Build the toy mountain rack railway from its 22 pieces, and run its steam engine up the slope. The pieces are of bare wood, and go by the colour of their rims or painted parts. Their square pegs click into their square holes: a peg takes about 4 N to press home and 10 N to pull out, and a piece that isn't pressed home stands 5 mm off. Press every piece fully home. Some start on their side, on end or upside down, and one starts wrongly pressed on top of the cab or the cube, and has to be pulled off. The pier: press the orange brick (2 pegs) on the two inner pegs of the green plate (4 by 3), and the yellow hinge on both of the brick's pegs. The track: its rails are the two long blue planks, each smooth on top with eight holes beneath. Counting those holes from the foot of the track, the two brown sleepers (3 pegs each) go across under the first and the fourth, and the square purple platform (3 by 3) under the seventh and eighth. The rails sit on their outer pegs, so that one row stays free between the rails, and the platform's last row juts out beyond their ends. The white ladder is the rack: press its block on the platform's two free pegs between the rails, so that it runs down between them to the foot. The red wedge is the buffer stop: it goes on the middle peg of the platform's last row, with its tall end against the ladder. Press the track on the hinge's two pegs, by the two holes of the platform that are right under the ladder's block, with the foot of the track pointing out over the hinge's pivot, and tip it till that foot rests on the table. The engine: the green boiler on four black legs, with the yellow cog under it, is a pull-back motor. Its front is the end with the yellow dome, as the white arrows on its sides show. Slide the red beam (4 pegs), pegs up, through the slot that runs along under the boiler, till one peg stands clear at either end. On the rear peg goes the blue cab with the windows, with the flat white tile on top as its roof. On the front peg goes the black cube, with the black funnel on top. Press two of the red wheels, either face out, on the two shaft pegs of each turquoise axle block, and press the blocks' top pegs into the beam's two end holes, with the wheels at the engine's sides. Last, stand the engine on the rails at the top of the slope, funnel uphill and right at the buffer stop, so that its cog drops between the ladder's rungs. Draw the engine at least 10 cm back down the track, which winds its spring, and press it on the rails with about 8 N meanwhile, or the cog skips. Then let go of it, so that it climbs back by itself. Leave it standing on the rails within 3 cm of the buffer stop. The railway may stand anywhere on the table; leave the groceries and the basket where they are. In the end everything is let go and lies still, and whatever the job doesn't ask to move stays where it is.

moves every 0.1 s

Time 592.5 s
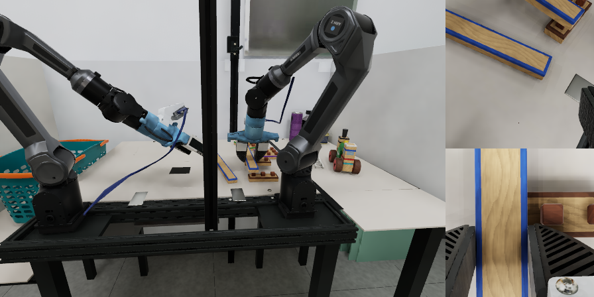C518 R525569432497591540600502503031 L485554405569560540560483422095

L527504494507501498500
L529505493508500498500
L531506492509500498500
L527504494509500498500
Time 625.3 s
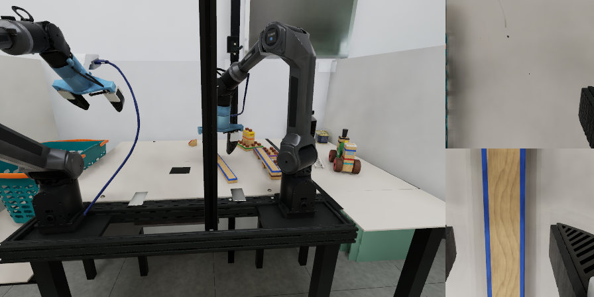C518 R498568446494598518596501527059 L406523423502569572600503495095

L495501494493496497500
L496501494494496497500
L496501494494497497500
L498503495495498498500
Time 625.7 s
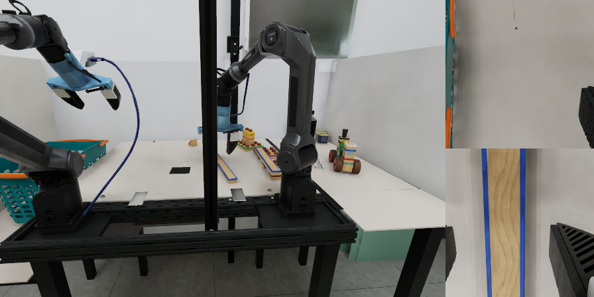C518 R498568446494598518596501527059 L404522422499572569600501501095

L501503497496500498500
L503504498497501499500
L503504498
L503504498
L502504498
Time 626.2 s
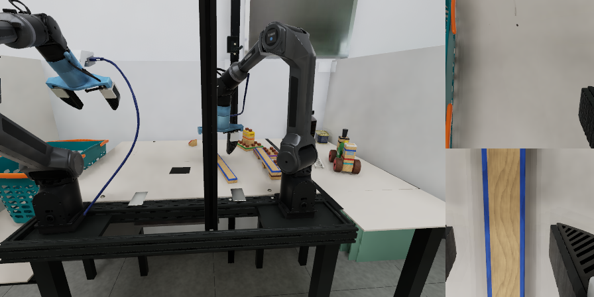C518 R498568446494598518596501527059 L403522422499573568600500501095

L502503498
L502502499
hold
hold
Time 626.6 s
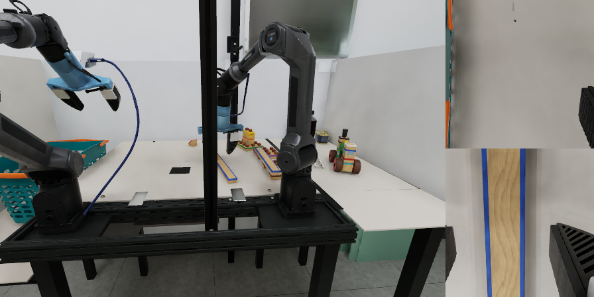C518 R498568446494598518596501527059 L404523421500574567600500500095

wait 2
R500507501
R500514501
R500517502500501501500
R501514501
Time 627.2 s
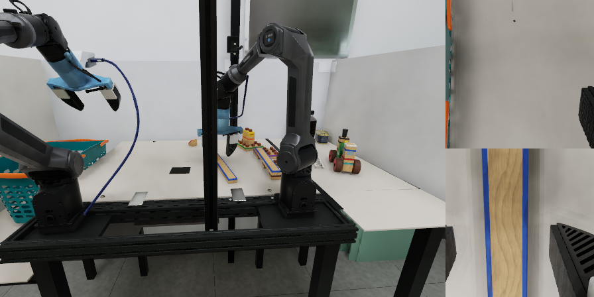C518 R497571447494598518596501527059 L404523421500574567600500500095

R502513500
R502512500
R502512500
R502513500
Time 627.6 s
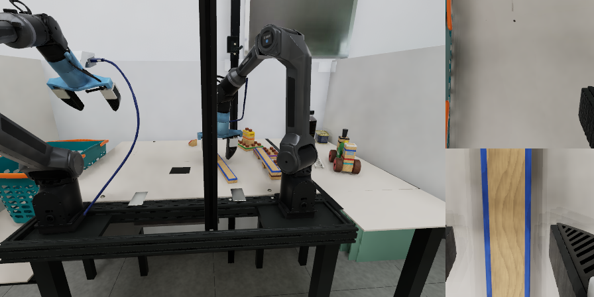C518 R497574447493598518596502527059 L404523421500574567600499500095

R502513500
R502513500
R502510500
R503507500
